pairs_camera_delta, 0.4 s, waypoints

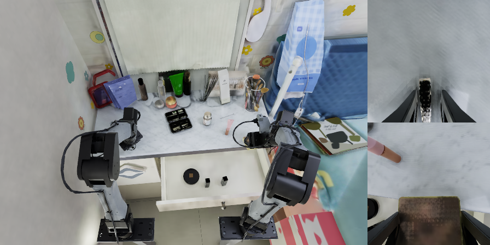R 304 80 972, -29 13 95, 95 -5 29, 65. L -257 95 1039, -23 30 93, 72 -59 37, 27. Camera 924, -2 -56 -83

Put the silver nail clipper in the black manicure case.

R: position x=-10 y=+53 z=-11 rotation rx=+2.3 ry=+0.1 rz=-2.3 grip=-15 | L: position x=+5 y=+12 z=+7 rotation rx=-2.2 ry=+1.2 rz=+0.0 grip=-4
